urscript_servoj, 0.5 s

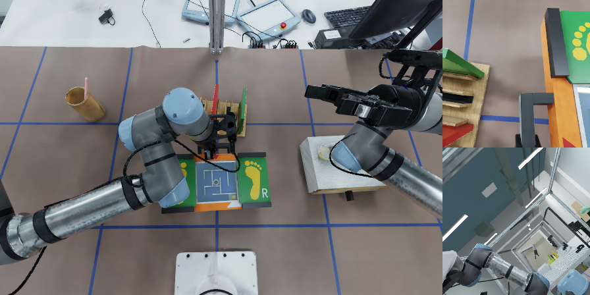R joints 49 -68 97 38 113 84, 390 -175 515, -1 97 23, 74 16 -65, 87. L joints -32 -136 -86 -103 -112 16, 459 3 114, 7 -21 -97, -100 -4 -6, 15. Camera 191 -3 820, 35 -2 -94, -2 -100 2
servoj([0.8539, -1.1870, 1.6987, 0.6682, 1.9795, 1.4665]) # right
rq_move(3) # right
servoj([-0.5525, -2.3809, -1.5058, -1.8026, -1.9524, 0.2709]) # left
rq_move(210) # left

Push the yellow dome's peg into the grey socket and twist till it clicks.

rq_move(1) # right
servoj([-0.5469, -2.3720, -1.4642, -1.8721, -1.9533, 0.2595]) # left
rq_move(255) # left
